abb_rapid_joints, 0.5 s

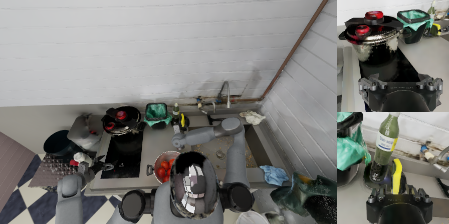R joints -150 -76 90 101 125 7 80, 613 -57 92, 82 -20 -54, -4 -96 29, 50. L joints 143 -52 -113 -122 -53 36 51, 305 456 188, 74 -31 -59, -39 -92 1, 102. Camera -121 61 1114, 66 0 -75, -4 -100 -3
T_ROB_R: MoveAbsJ [-149.7,-75.7,89.7,100.6,124.7,6.8,79.6], vmax, fine, tool0;
T_ROB_R: g_MoveTo 50.0;
T_ROB_L: MoveAbsJ [142.6,-51.7,-113.4,-122.0,-53.1,35.6,51.1], vmax, fine, tool0;
T_ROB_L: g_MoveTo 101.8;

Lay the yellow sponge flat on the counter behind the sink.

T_ROB_R: MoveAbsJ [-150.3,-79.1,87.3,93.6,127.4,8.6,77.7], vmax, fine, tool0;
T_ROB_R: g_MoveTo 49.9;
